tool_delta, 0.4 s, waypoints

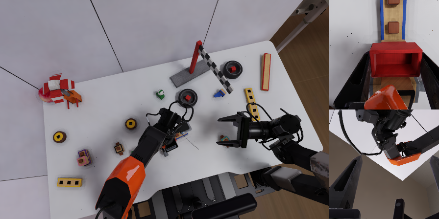R 184 605 97, -100 3 -2, 3 56 -83, 79. L 25 776 100, 26 96 12, 42 0 -91, 52. Camera 823, 0 96 28, 100 0 0

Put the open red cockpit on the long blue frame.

R500500500500500500501 L501499498501501500523
